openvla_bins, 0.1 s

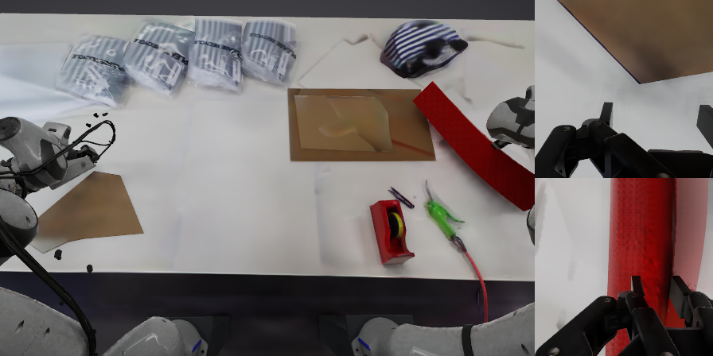R 751 -114 854, 24 24 94, -82 56 7, 32. L -661 -40 959, -12 23 97, -80 55 -23, 80. Camera 902, 0 -38 -92

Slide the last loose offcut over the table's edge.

128 128 128 128 128 128 1 128 128 128 128 128 128 229
